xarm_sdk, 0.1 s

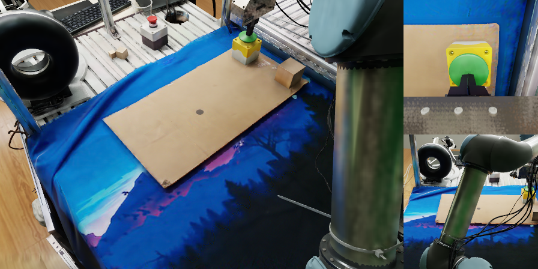R 695 -289 109, -1 0 -100, 3 -100 0, 0. Camera 178 361 629, 45 -40 -79, -64 -77 2
arm.set_servo_cartesian([694.8, -289.3, 109.4, 179.9, 0.4, 1.6])
arm.set_gripper_position(0)

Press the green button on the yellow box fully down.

arm.set_servo_cartesian([655.4, -293.4, 143.2, 179.9, 0.3, 1.5])
arm.set_gripper_position(314)
